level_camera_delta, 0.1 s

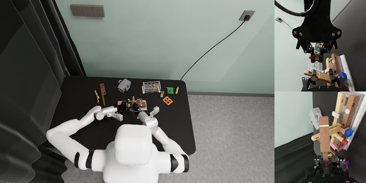R 2 1122 572, -41 51 75, 7 85 -53, 12. L -27 1158 598, 90 21 39, 7 81 -58, 33. Camera 1309, 2 85 53, 100 -3 0

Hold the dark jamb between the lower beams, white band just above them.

R496506497499503503488 L508498501504503502501
